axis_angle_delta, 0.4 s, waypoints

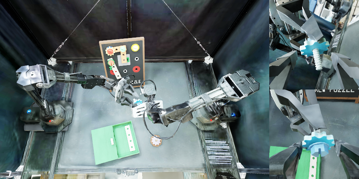R -14 -41 243, 54 43 -72, 33 -90 -29, 53. L 4 -30 241, -52 -85 1, -34 20 -92, 58. Camera -286 -20 962, 44 -1 -90, -1 -100 0

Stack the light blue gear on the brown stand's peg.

right position: 0.0 0.0 0.0; rotation: 0.34 -0.11 0.93 0.1; gripper: 1.2
left position: -1.4 -0.2 -1.1; rotation: 0.34 0.55 -0.76 0.7; gripper: 5.9
